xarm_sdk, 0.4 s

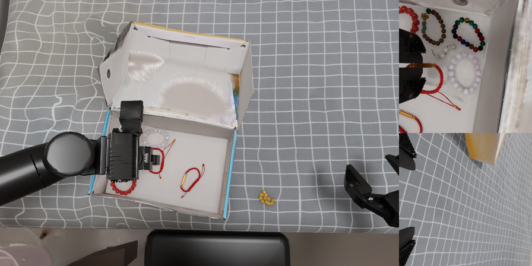R 372 -345 188, 79 19 -59, 25 -97 2, 82. L 375 197 81, 7 3 -100, 1 -100 -3, 6. Camera 292 9 856, 20 5 -98, 1 -100 -5
right.set_servo_cartesian([372.3, -344.6, 188.4, 178.4, -54.1, 15.7])
right.set_gripper_position(850)
left.set_servo_cartesian([374.7, 197.2, 80.6, -178.0, -3.9, 0.3])
left.set_gripper_position(60)

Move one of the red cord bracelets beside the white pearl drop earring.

left.set_servo_cartesian([373.2, 199.7, 40.5, -177.8, -3.4, 0.1])
left.set_gripper_position(0)
